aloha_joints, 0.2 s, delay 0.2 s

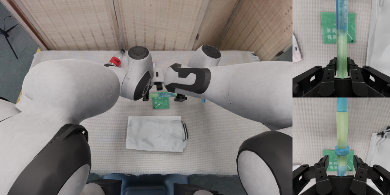R joints 6 13 5 -135 20 148 35, 501 -125 99, -2 20 -98, -100 -7 0, 51. L joints -24 15 0 -132 -7 148 22, 486 26 99, 0 -7 -100, -100 -8 0, 20. Camera 132 1 854, 41 3 -91, 5 -100 -1
[-0.420, 0.260, 0.000, -2.302, -0.122, 2.591, 0.389, 0.23, 0.110, 0.227, 0.090, -2.353, 0.346, 2.576, 0.612, 0.59]

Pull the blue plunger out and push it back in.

[-0.421, 0.260, 0.001, -2.302, -0.123, 2.592, 0.389, 0.00, 0.104, 0.217, -0.020, -2.367, 0.116, 2.579, 0.687, 0.59]
